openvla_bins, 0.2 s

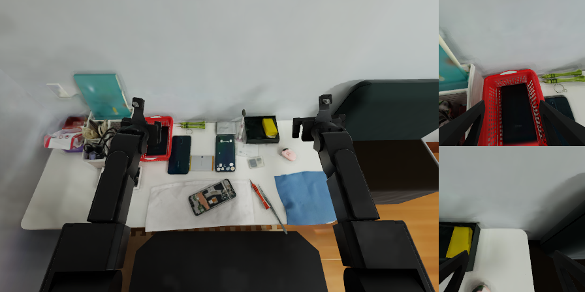R 304 -86 642, 10 -47 88, 99 -6 -14, 99. L -237 -73 648, -4 -42 90, 99 11 10, 64. Base. Camera 669, 0 -50 -86

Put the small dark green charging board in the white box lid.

128 128 128 128 128 128 253 138 132 125 119 139 149 72 128 128 128
